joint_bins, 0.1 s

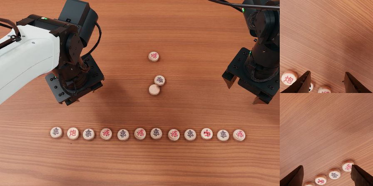R joints 9 101 71 -60 0 45, 307 -203 84, -1 0 -100, -60 -80 0, 57. L joints -18 98 64 -49 0 -49, 306 151 75, 12 -4 -99, 52 -85 9, 35. Camera -7 20 707, 44 1 -90, 1 -100 0

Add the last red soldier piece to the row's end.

128 128 128 128 128 128 164 122 145 153 123 129 162 116
